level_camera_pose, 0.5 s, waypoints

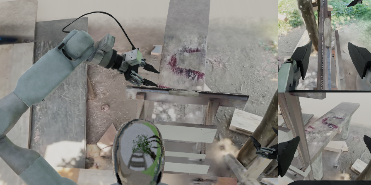R 455 1118 648, -36 25 90, 93 0 37, 92. L 60 953 771, 85 52 -5, -11 9 -99, 55. Camera 1856, 0 80 60, 100 0 0
R614779412464525590593500537092 L515738443585552495489509401055

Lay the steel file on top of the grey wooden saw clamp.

L514737443585552497491509401056
